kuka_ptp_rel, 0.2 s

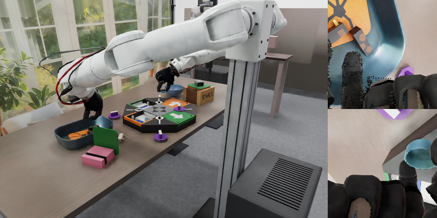R joints -38 -44 17 -70 -66 -31 -5, 539 -180 92, -8 5 -100, -71 -71 2, 26, tips -8 -136 194, 3 -157 187, 0 -131 118, 8 -123 102, 20 -127 101. L joints 21 -36 1 -55 113 -25 56, 528 364 104, 25 34 -91, 32 -91 -25, 24, tips -28 144 189, -13 165 183, -19 132 96, -3 134 89, 8 132 78. Camera -325 938 550, 56 -73 -38, -79 -61 0

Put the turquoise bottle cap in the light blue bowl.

R: PTP_REL {A1 -0.03, A2 1.80, A3 0.45, A4 1.56, A5 -0.08, A6 0.14, A7 -1.23}
R: GRIP(0.0)
L: GRIP(26.7)
